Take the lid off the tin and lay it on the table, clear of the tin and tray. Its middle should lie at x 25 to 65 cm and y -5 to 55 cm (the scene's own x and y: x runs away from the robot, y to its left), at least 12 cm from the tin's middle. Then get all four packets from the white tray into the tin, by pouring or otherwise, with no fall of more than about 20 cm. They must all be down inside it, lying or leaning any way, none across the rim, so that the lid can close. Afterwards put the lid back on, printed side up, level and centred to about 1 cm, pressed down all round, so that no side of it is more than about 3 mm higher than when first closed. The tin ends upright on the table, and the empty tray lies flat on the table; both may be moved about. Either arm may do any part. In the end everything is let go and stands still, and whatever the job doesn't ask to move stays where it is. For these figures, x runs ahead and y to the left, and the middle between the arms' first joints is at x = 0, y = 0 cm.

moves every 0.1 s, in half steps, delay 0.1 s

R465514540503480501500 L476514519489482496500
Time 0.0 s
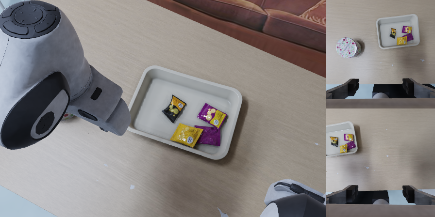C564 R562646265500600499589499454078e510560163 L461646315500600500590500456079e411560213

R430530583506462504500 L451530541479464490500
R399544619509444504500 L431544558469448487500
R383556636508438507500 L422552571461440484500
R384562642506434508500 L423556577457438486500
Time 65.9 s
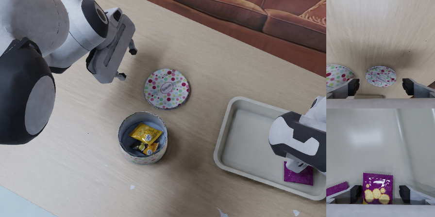C564 R594717325496600500550502587067e564588246 L476697379549586484531500595078e442577296

R504518503501504493500
R504518503501502493500
R503518501501502493500
R503518501499502494500
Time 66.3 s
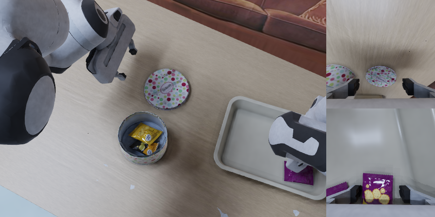C564 R594718325497600501550501587067e564588246 L476697379549586484531500595078e442577296

R503518501499502494500
R503518501499504494500
R503518501499504494500
R503510501499504494500
R504504500499502494500
R504504500499502494495
R504504500499502494495
R504504500499502494494
R504502500499502494494
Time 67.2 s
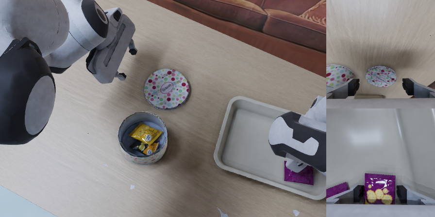C564 R594718325497600501550501587058e564588246 L476697379549586484531500595078e442577296

R503502501499502494494
R503502501500502496494
R501502502500502496494
R501502502501502497495
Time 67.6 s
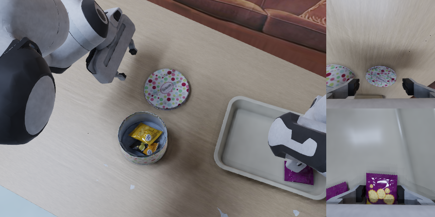C564 R594718325498600500550501586050e564588246 L476697379549586484531500595078e442577296

R500502500501502497494
R500502500501502497495
R500502500501502497495
R500502500501502497507
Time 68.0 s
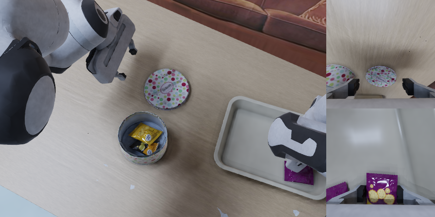C564 R594718325498600500551501586048e564588246 L476697379549586484531500595078e442577296

hold
hold
hold
hold
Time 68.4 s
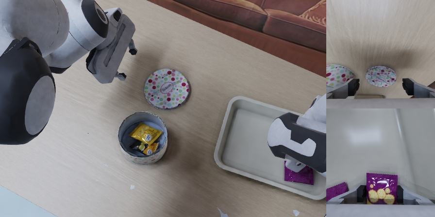C564 R594718326499600500551500586048e563588246 L476697379549586484531500595078e442577296

hold
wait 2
R498446496
R496392497
R459360498
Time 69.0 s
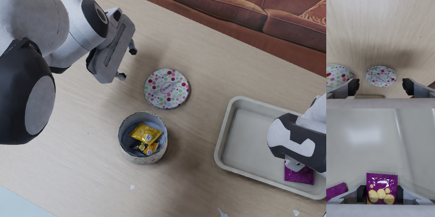C564 R595717326500600501551499586048e562587246 L476697379549586484531500595078e442577296

R418342493
R364374484496498505500
R331414476494496505500
R313450472493496504500
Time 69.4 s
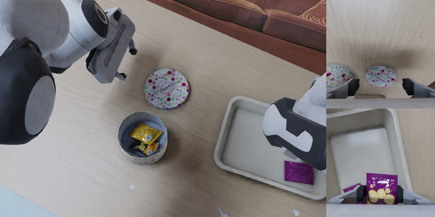C564 R585699330501600503550496586048e556577241 L476697379549586484531500595078e442577296

R309468469493496504500
R316474473495498503500
R323472478
R329470482498498501500
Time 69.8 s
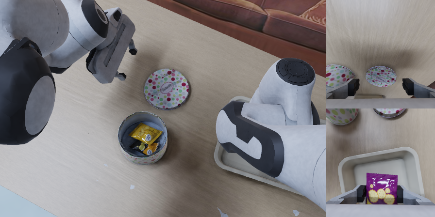C564 R555697329500600501548499588048e545572239 L476697379549586484531500595078e442577296

R330468483
R331470485500496500500
R332470487
R332472487500496500500
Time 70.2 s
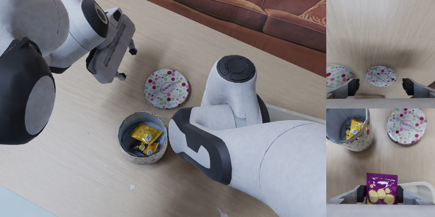C564 R528695329499600501546500589048e536570239 L476697379549586484531500595078e442577296

R334472488
R335474490499496498500
R338472495
R360486499
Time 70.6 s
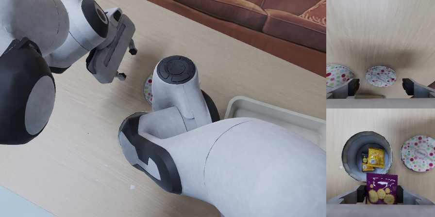C564 R500693328498600502545499589048e528569240 L476697379549586484531500595078e442577296

R385502503
R434528507494498496500
R472548512494498496500
R497558513494500496500
